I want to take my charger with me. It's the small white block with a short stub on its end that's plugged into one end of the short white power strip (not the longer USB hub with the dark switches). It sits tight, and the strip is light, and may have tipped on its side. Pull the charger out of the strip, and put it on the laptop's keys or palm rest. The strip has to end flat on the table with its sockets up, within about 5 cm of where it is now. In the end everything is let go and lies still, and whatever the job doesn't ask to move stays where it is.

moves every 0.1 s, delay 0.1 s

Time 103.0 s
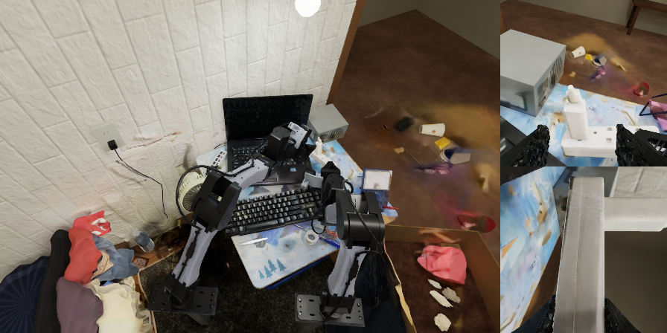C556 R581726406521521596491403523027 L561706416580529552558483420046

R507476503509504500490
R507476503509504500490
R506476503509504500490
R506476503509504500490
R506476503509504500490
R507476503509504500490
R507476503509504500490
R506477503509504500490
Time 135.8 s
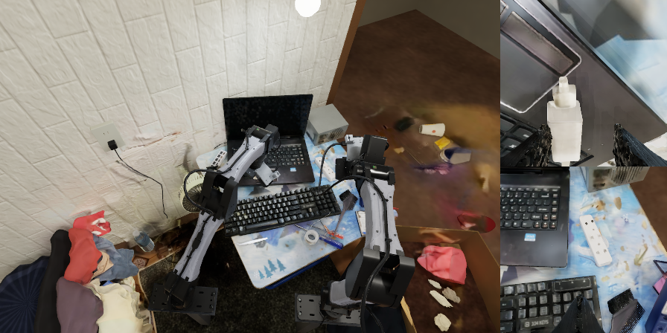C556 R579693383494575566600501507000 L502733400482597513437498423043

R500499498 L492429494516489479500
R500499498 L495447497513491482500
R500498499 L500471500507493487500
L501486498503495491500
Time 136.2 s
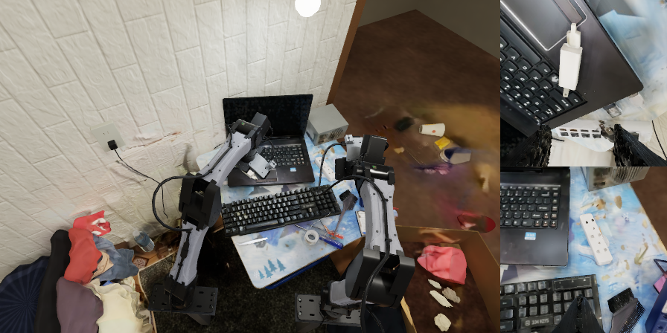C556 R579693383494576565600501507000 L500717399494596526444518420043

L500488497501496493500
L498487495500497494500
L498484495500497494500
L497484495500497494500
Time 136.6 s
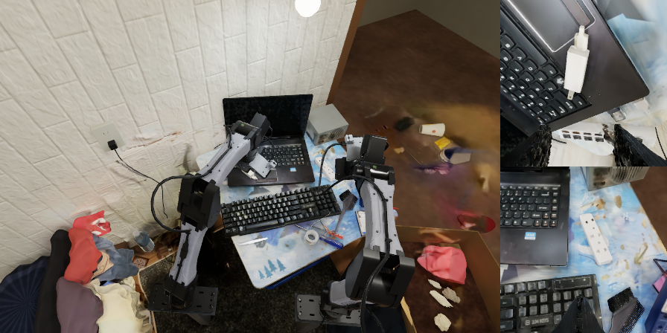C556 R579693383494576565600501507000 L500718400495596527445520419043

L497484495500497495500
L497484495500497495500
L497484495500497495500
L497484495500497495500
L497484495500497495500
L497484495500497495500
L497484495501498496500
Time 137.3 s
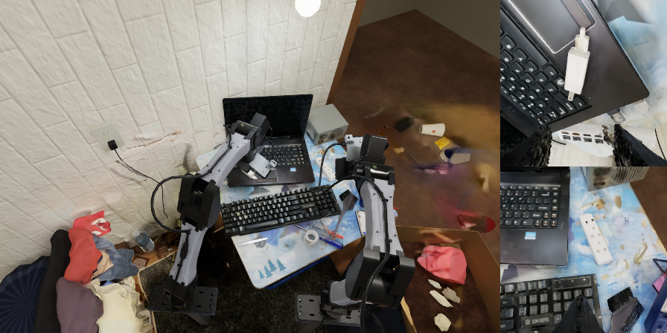C556 R579693382494576565600501507000 L500718400496596526446520418043

L497485496501499496500
L498489496
L499496496
L499500496
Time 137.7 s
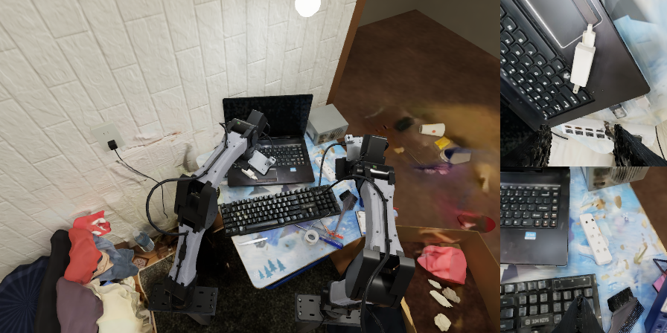C556 R579693382494576565600501507000 L500714400499596528448524418043

L499500496
L499500496
L499500496
L498500496
L498500497
L498500497
L498500497
L498500497
R500500500500500500540 L498500497
R500500500500500500540 L498500497
R500500500500500500540 L498500497
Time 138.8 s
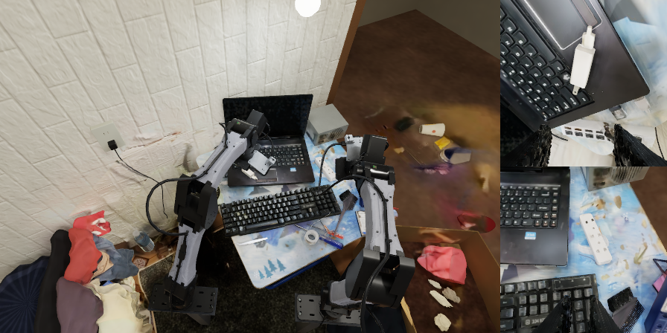C556 R579693382494576565600501507027 L500714400500596528448524418043

R500500500500500500521 L499499498
R500500500500500500514 L499499498
L499499498
hold
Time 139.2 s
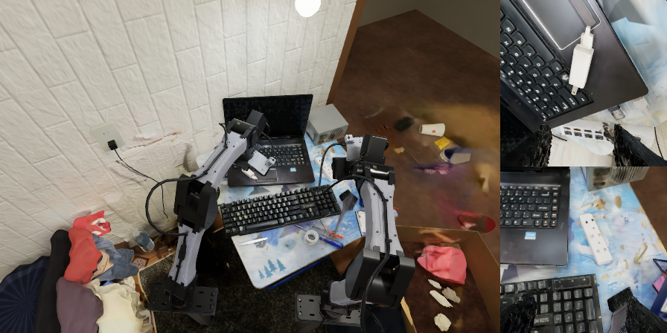C556 R579693382494576565600501507059 L500714399500596528448524418043

L499499498
hold
hold
hold
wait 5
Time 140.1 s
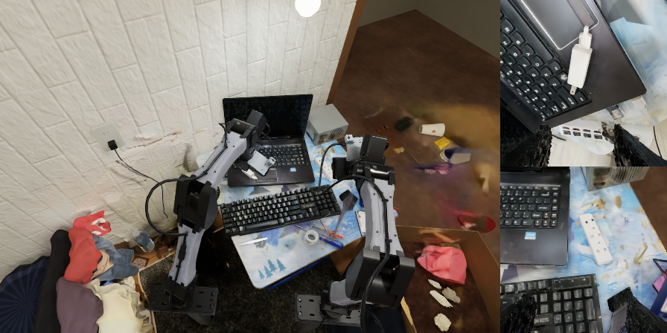C556 R579693382494576565600501507059 L500714399500596527448523418043

hold
hold
hold
hold
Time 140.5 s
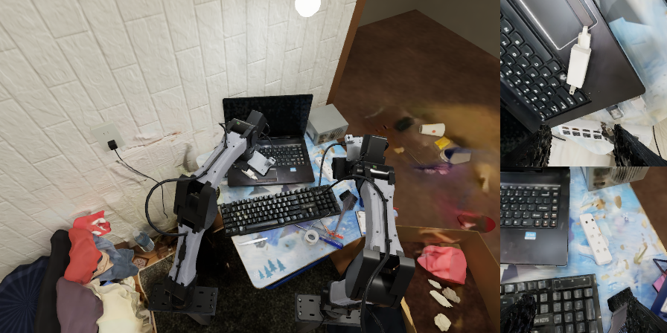C556 R579693382494576565600501507059 L500714399499596527448523418043

hold
hold
hold
hold
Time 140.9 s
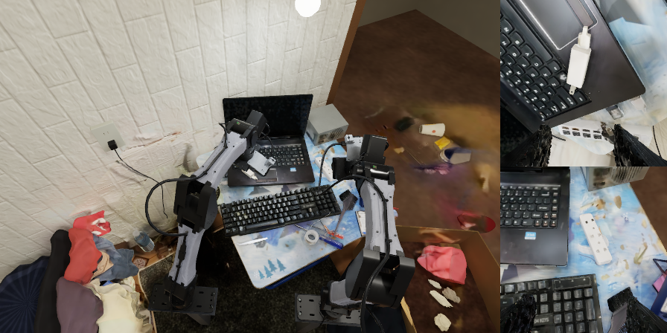C556 R579693382494576565600501507059 L500714399499596527448523418043

hold
hold
hold
hold
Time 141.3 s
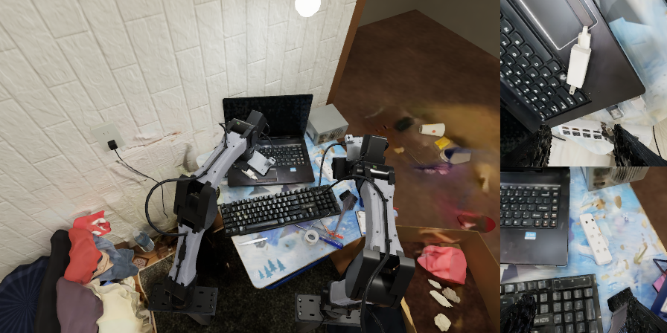C556 R579693382494576565600501507059 L500714399499596527448523418043

done
